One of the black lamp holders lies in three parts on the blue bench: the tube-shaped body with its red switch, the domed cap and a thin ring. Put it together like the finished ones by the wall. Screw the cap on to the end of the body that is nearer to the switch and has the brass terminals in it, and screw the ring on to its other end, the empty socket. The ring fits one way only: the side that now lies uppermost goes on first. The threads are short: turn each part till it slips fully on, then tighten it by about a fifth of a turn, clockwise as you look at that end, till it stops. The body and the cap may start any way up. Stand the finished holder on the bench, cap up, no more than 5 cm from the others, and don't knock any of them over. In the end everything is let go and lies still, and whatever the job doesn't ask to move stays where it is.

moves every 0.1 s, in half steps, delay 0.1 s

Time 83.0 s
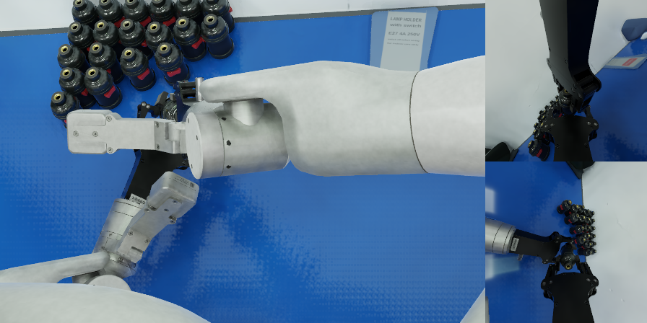C561 R441684363456572554505441581040e543608311 L440689370532495594574563478039e356651282

R500500500 L504494498
R500500500 L508492497
L508494497
L506494498
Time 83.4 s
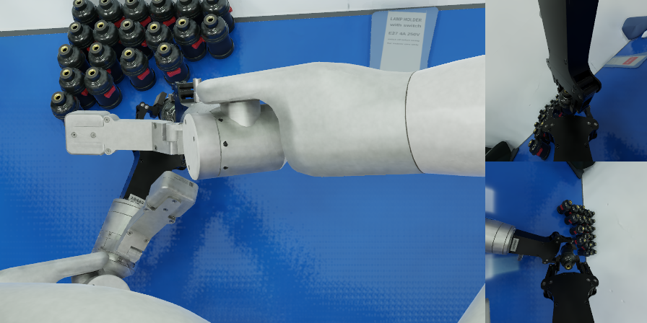C561 R441684364456572555504441581040e543608311 L440689370532495595574563478039e356651282

L506494498
R502502504493510509490 L506494498
R504504506485520517490 L506494498
R504504504480534528490 L508494497
R504504504475544532490 L508494497
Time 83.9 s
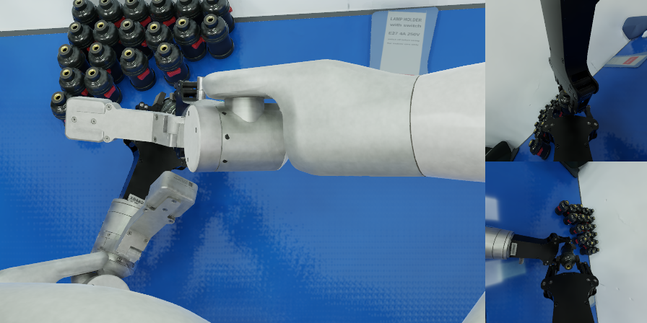C561 R440684364456572554517448584040e544612309 L439689370532495595574563478039e356651282

R504504502473546534490 L508496497
R504504500473544534490 L508496497
R504504500473546534490 L508496497
R502508502471546534490 L506496498
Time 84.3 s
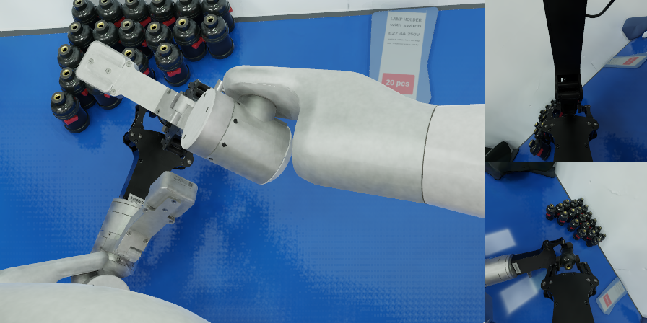C561 R441684364456571554554473580040e545624303 L440689370532495595574563478039e356651282

R498510502471544534490 L506498498
R498508502473546534490 L506496498
R500506502473546534490 L506494498
R500504500473546534490 L508494497
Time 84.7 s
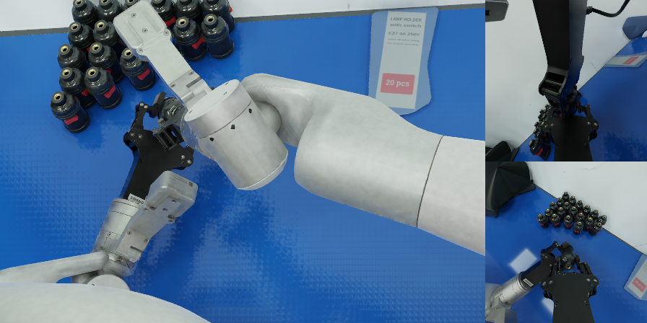C561 R441684364456572554580504559040e543634296 L439689370532495595574563478039e356651282

R500504500473546534490 L508494497
R500502500473544534490 L508494497
R500500500500500500490 L506494498
R500500500500500500490 L504494498
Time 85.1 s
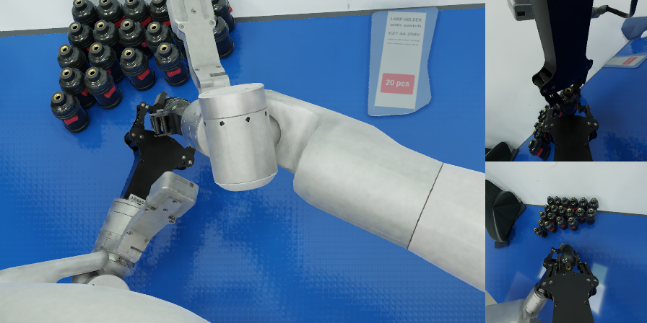C561 R441684364457571555590529534039e541641291 L440689370532495594574563478039e356651282

R502498500493510507490 L506496498
R502500498496506504490 L506496498
L504498500
hold
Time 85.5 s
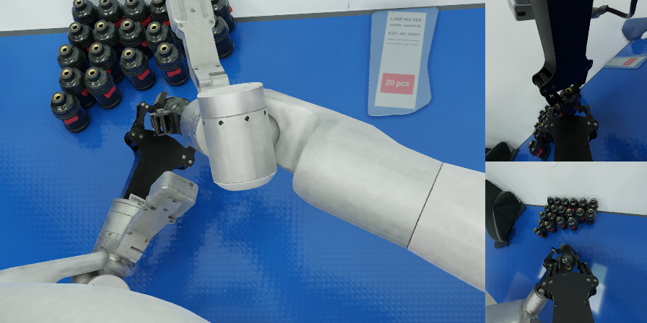C561 R441684364457572555590530531039e541641291 L440689370532495594574563478039e356651282

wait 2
R502500498
R502498498
R502496496
R504496494
R504494494
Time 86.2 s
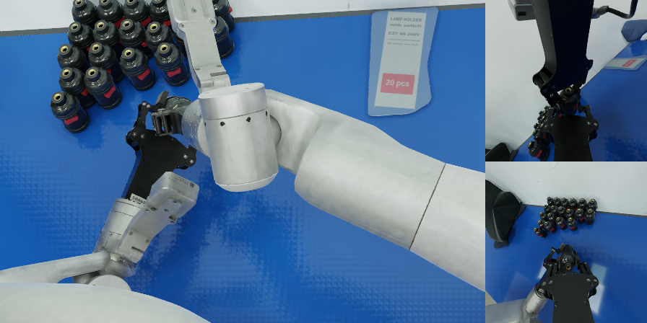C561 R442683364457572555590530531039e541641290 L441688370533494594575563478039e357651282

R501494492 L496502500
R499494492 L494504500
R499494492 L492504503
R499492492 L492504503
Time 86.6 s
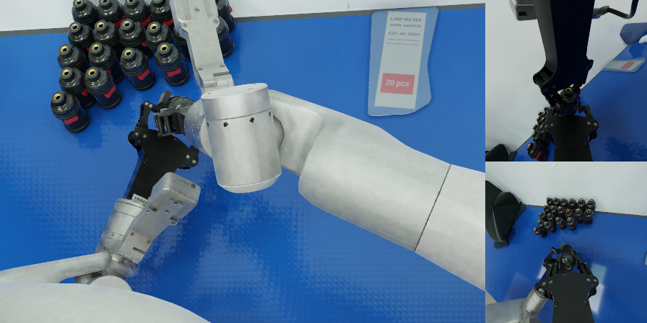C561 R443682363458572555590529531039e542640290 L442688369534494594575562477039e357651282

R500500500500500500490 L490506503
R500500500 L488508505
L488508505
L488508505
L490506505
R500500498500500500520 L490506505
R500500498500500500520 L490508505
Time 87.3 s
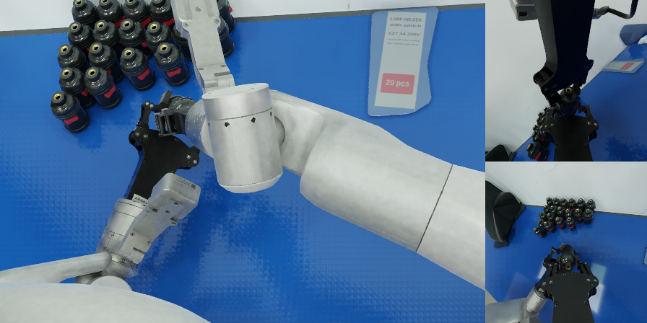C561 R443682363458572555590529531039e542640290 L442687369534494594575562477039e357651282

R500498498500500500517 L490508505
R502502502
hold
hold
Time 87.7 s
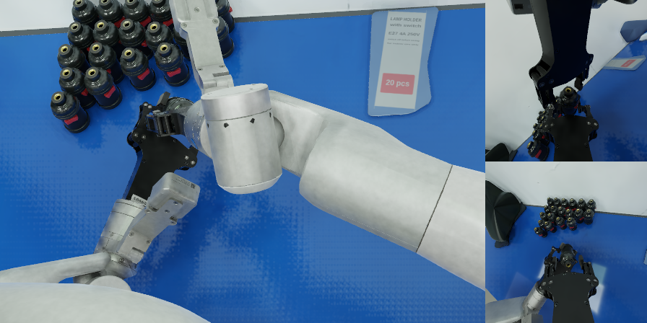C561 R443682363458572555590530531057e543640290 L441689370533495594575563477039e357651282

hold
R507488491
R514476481
R524458470 L491512511
R531450463 L484526519498500496490
R522466476 L487518517
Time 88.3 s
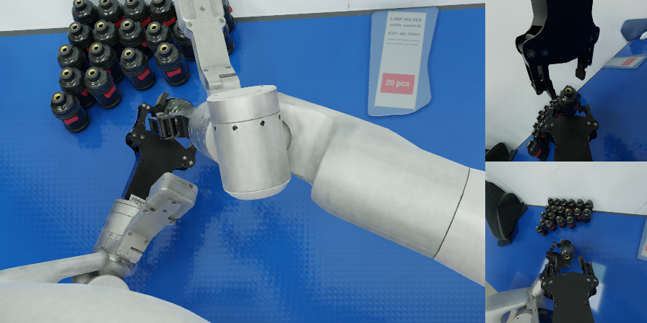C561 R447676358458572555590530531057e546638288 L440691371533495594575562477039e357651282

R520466476 L491512515487498489490
R525456466 L487516517478498480490
R520464476 L489506513487498485490
R509486493 L489506511485496487490
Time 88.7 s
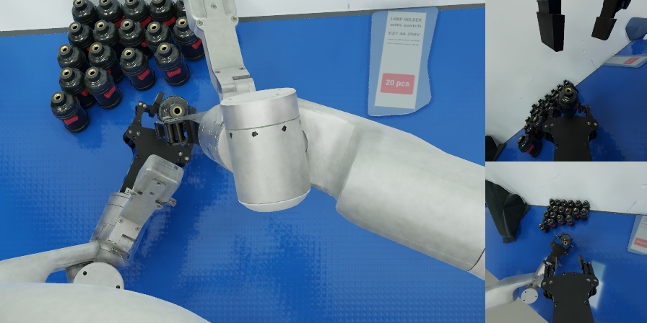C561 R451668353458572555590530531057e551635285 L437695374532502595580553472039e356651282

L491510513478496480490
L487510515476494476490
L487512515476492476490
L489512515476492476490e499504486
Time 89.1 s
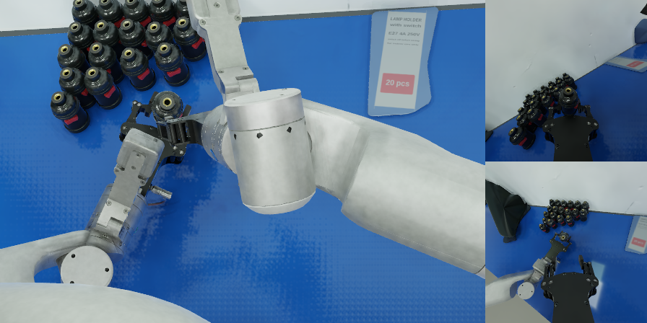C561 R452668352458572555590530531057e552635285 L434698376529513595587536468039e355650281

L489514517476492476490e501506486
L490518521476488476490
Re506490504 L492518523478488478490
Re506490504 L499508516487494487490
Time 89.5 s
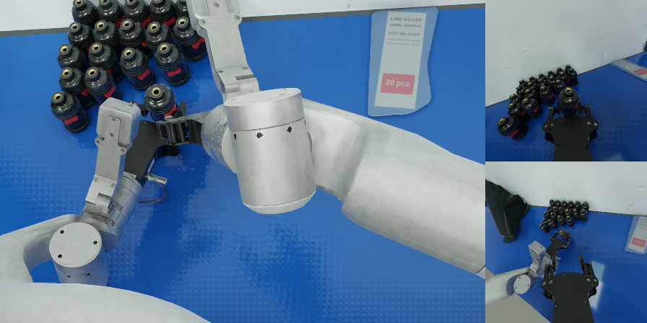C561 R452667352458572555590530531057e552635285 L432703380526526593594515470039e355651279

L499508514493496493490
L501512516493496493490
L501510518493496493490
L501508516495496492490
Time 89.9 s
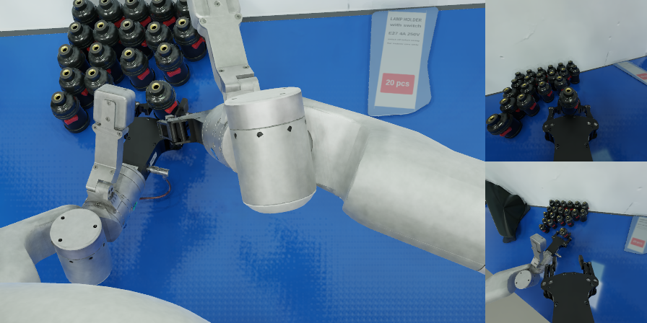C561 R452667352458572555591529531057e553634285 L431706382525531592596507472039e357652280

L501506514496496494490
L501506512496496494490
L501504512498498494490
L501506512498498496490
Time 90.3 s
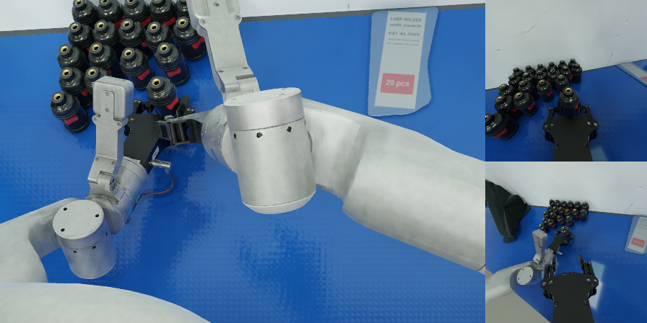C561 R452667352458572555590529531057e553634286 L431708384524533591597502474039e358652281

L501502510498498496490
L504498506
L502498504
L502498504
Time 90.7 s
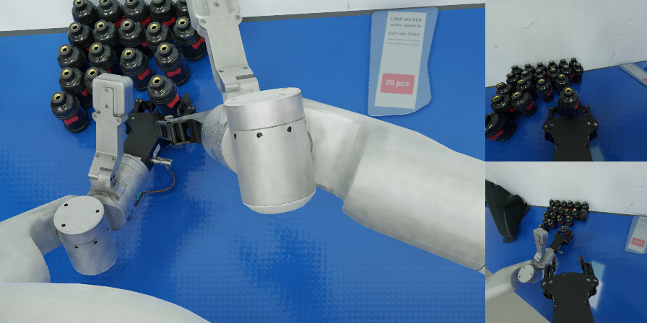C561 R452667352458572555590529531057e553634286 L431709385524534591597500475039e359653281

L502496504
L502496502
hold
hold
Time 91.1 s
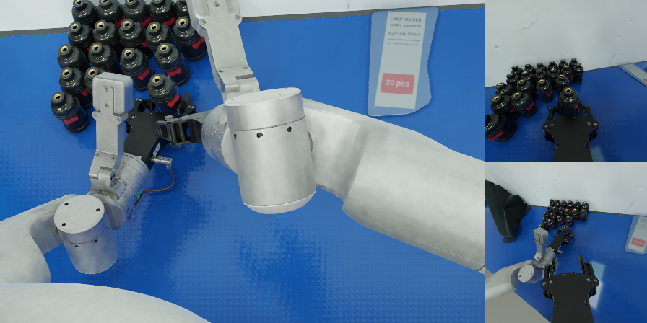C561 R452667352458572555590529531057e553634286 L431709386524534591597500475039e359653281

hold
L500504502
L498508504
L496508506
L496510506
L498510506
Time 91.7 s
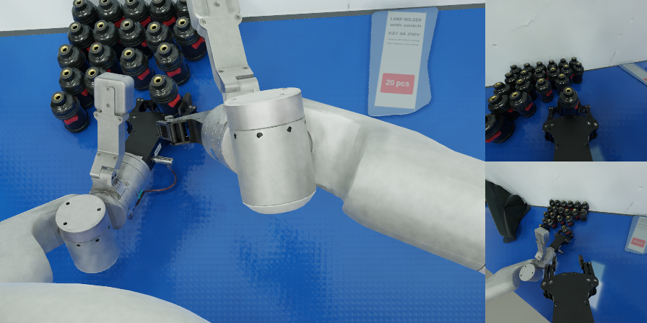C561 R452667352458572555590529531057e553634286 L431710386524534591597500475039e360653281

L496508504
L498508502
L498510502
L500510500
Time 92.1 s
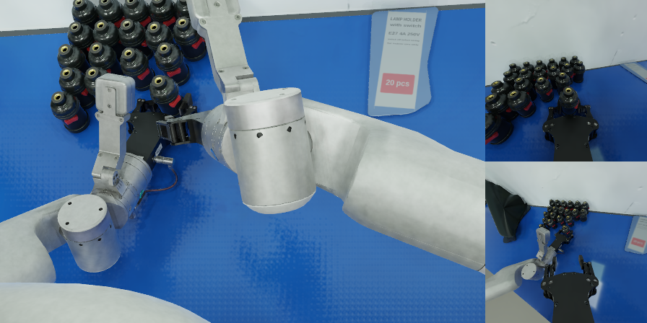C561 R452667352458572555590529531057e553634286 L431712387524534591597500475039e361654282

L500510500
L500512500
L500512498
L500516496
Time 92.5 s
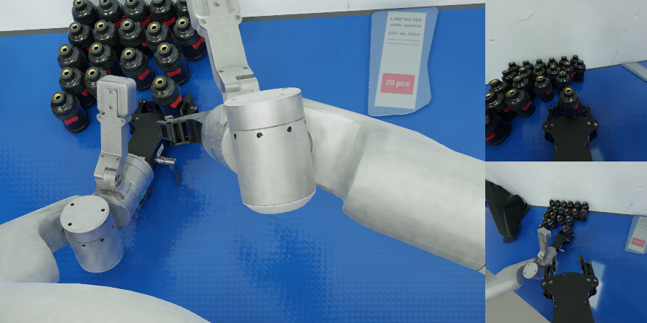C561 R452667352458572555590529531057e553634286 L431713388524533591597499475039e362654282

L500500500500500500490
L500500500
hold
hold
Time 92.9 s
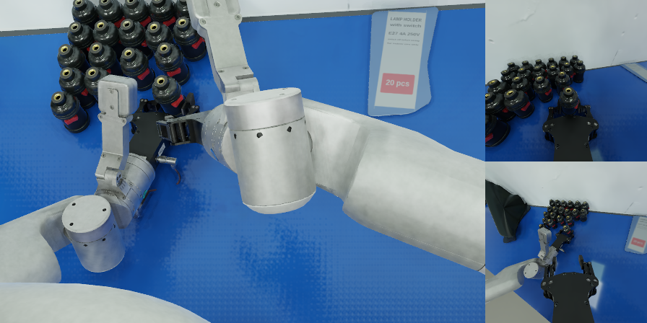C561 R452667352458572555590529531057e553634286 L432713388524533591597499475039e363654282

hold
L498502498500500500516
L498502498500500500516
L498502500500500500514
hold
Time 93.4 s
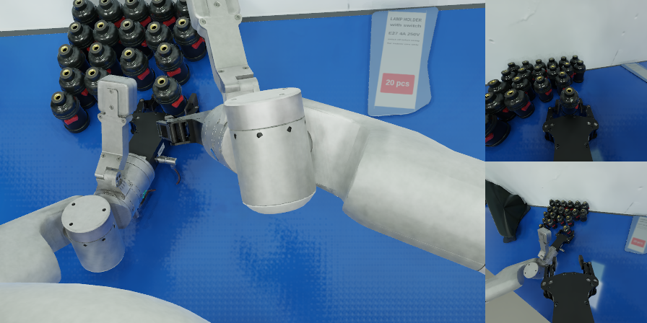C561 R452667352458572555590529531057e553634286 L431713388524533591597499475051e362654282

hold
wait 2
L497498486
L494496472
L490490455
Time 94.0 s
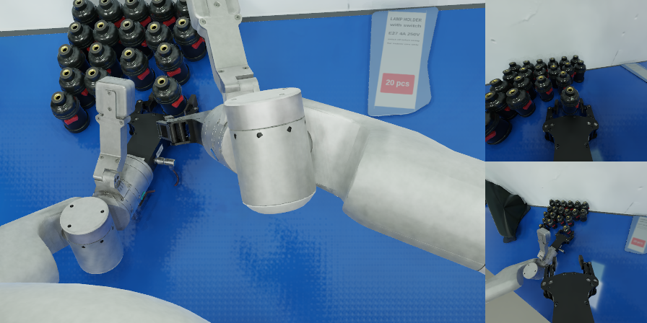C561 R452667352458572555590529531057e553634286 L431712387523533592597499476053e361654281

L489486443
L489478439
L489472441
L491466445
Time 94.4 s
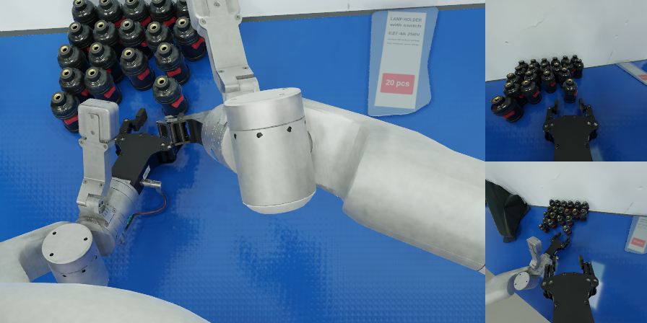C561 R452667352458572555590529531057e553634286 L428708377523532592597499476053e355652275

L492466446e469484462
L497480466e484492473
L497492490
L498496502
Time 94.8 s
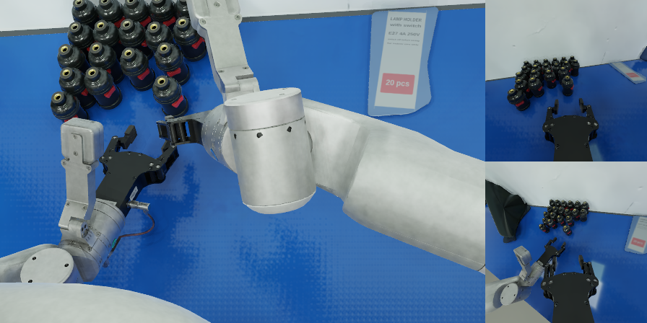C561 R452667352458572555590529531057e553634286 L427704368524533591597499475053e349649270

L498496502
L498496502
L498496502
hold
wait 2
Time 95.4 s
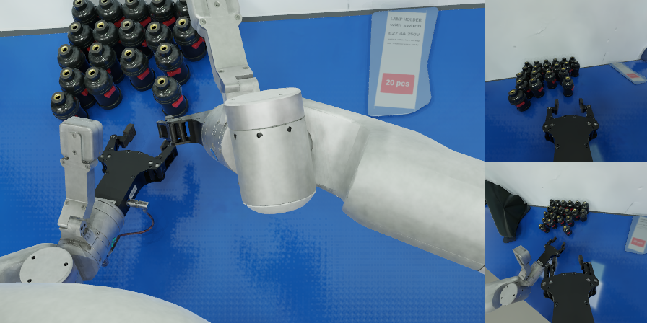C561 R452667352458572555590529531057e553634286 L426703368524533591597499475053e349649270

hold
hold
hold
hold
